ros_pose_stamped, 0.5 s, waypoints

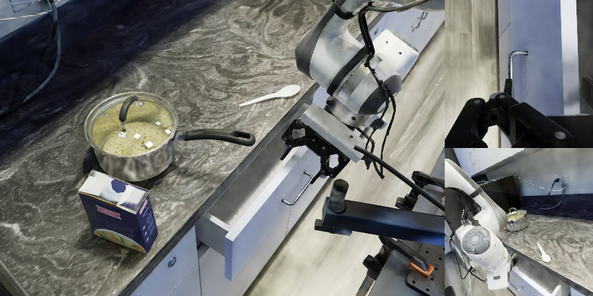R 438 31 -64, 29 37 -88, 95 -4 30, 77. Camera 226 634 699, 38 -55 -75, -83 -56 0
pose: {position: {x: 0.4382, y: 0.0309, z: -0.0635}, orientation: {x: -0.679, y: -0.694, z: -0.239, w: 0.025}}
gripper: {position: 0.0767}

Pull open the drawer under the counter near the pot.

pose: {position: {x: 0.4153, y: 0.0309, z: -0.0694}, orientation: {x: -0.676, y: -0.696, z: -0.242, w: 0.021}}
gripper: {position: 0.0761}
